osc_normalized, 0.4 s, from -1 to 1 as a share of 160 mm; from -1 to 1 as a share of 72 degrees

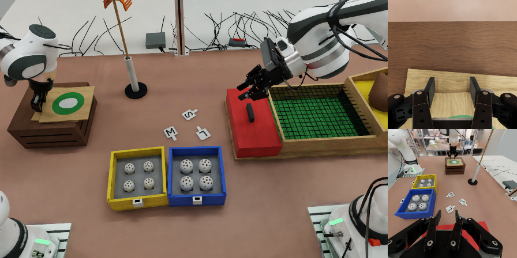R 415 -197 251, 7 73 -68, 99 -10 0, 45. L 503 565 150, 1 45 -89, 100 -2 0, 50. Camera -195 7 869, 60 -4 -80, -7 -100 0

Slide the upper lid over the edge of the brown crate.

[0.000, 0.000, 0.000, 0.000, 0.000, 0.000, -0.03, -0.006, -0.048, 0.001, 0.000, 0.000, 0.000, -0.14]
